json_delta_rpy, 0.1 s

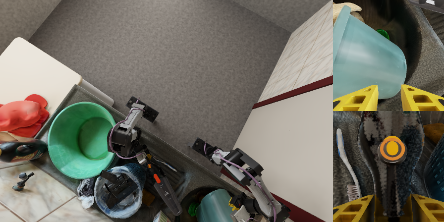R 258 -53 53, 37 80 -47, 92 -39 6, 36. L 178 443 264, 57 -26 -78, -41 -91 0, 23. Camera 62 -24 1149, -13 -8 -99, -54 84 0

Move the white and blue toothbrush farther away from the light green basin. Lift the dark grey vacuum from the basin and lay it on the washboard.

{"right": {"position": {"x": -0.3, "y": -0.2, "z": 0.0}, "grip": 0.00}, "left": {"grip": 0.26}}
